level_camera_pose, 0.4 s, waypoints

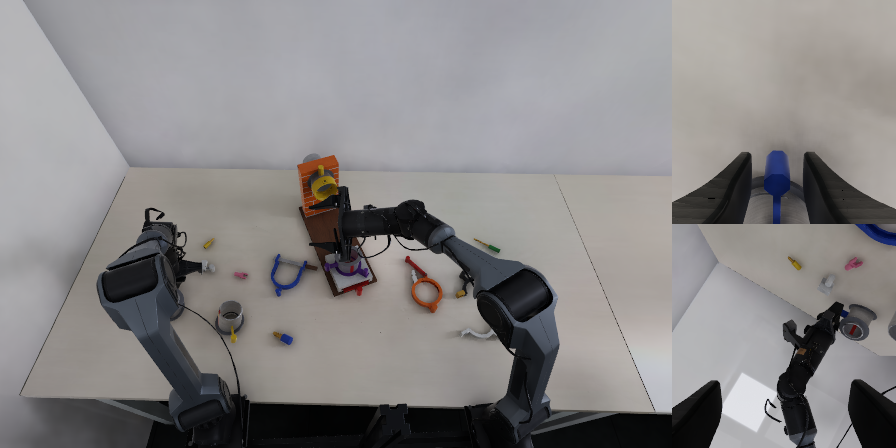R -47 706 483, -90 40 20, 2 49 -87, 75. L -437 898 433, -25 97 -6, 94 26 23, 29. Camera 929, 0 82 57, 100 0 0
R488676371410540520502549413075 L391725358475597494594526523029

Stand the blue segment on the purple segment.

R488676371410540520502549413076 L391725358475597494594526523026
